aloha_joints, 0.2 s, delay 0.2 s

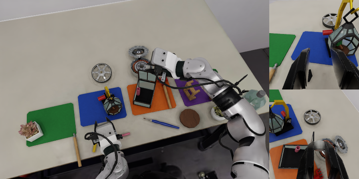R joints -66 -46 44 25 35 18 43, 429 -64 181, 53 71 -46, 85 -41 34, 17. L joints -3 26 -34 -31 -33 23 59, 306 124 84, 94 19 -27, 19 -98 -3, 32. Camera 68 60 712, 47 -10 -88, -20 -98 0
[-0.051, 0.455, -0.595, -0.539, -0.584, 0.405, 1.025, 0.38, -1.160, -0.810, 0.763, 0.441, 0.608, 0.315, 0.755, 0.21]

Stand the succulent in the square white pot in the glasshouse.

[0.066, 0.620, -0.388, -0.572, -0.727, 0.339, 0.904, 0.46, -1.160, -0.810, 0.763, 0.441, 0.608, 0.315, 0.755, 0.18]
